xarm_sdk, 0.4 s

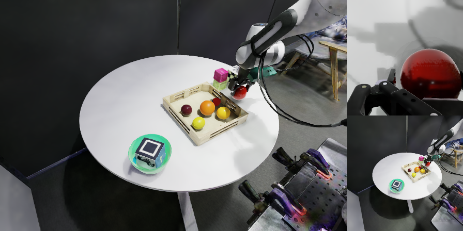R 611 -254 32, 0 0 -100, 24 97 0, 88. Camera 217 494 622, 56 -44 -70, -61 -79 1
arm.set_servo_cartesian([610.5, -254.2, 32.4, -179.8, -0.2, 165.8])
arm.set_gripper_position(850)

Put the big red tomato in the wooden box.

arm.set_servo_cartesian([612.9, -253.5, 29.8, -179.8, -0.1, 165.7])
